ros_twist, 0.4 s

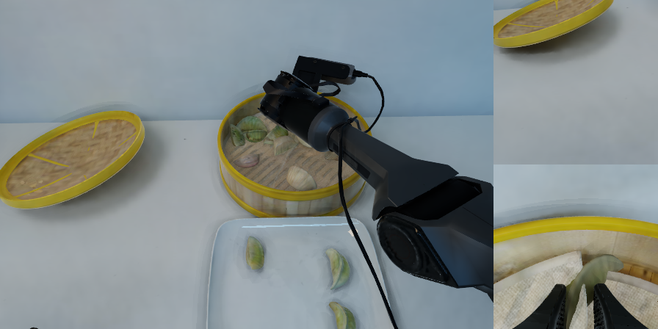R 606 -92 38, 67 -25 -70, -38 -92 -3, 16. L 171 288 133, 93 -3 -37, -7 -99 -8, 99. Camera 15 8 533, 69 2 -72, -1 -100 -4

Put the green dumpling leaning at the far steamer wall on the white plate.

right_twist: {linear: {x: -0.001, y: 0.002, z: 0.000}, angular: {x: 0.00, y: 0.00, z: 0.01}}
right_gripper: {position: 0.008}
left_twist: {linear: {x: 0.000, y: 0.000, z: 0.000}, angular: {x: 0.00, y: 0.00, z: 0.00}}
left_gripper: {position: 0.099}
